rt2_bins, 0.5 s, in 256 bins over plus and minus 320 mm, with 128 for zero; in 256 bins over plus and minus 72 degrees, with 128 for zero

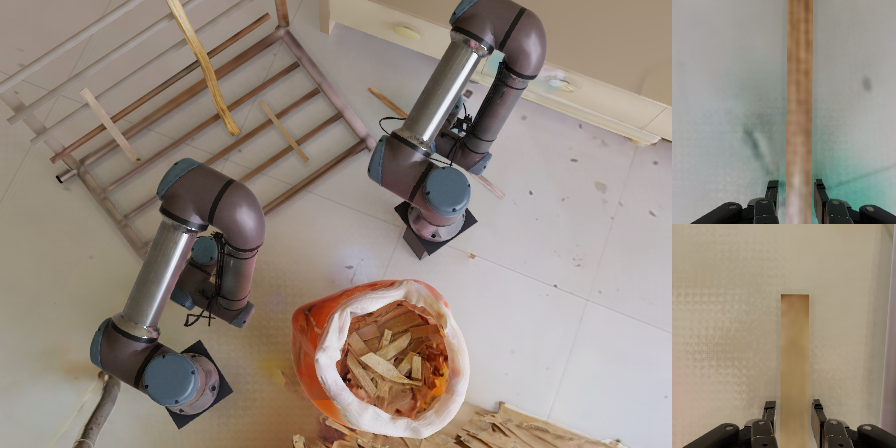R -265 -172 13, 0 0 -100, -100 -9 0, 32. L -241 616 13, 0 0 -100, -23 97 0, 32. Camera 278 -132 2172, -21 15 -97, 57 82 0

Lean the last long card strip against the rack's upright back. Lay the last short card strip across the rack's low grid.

0 128 127 128 128 128 128 172 128 128 128 128 128 128 171
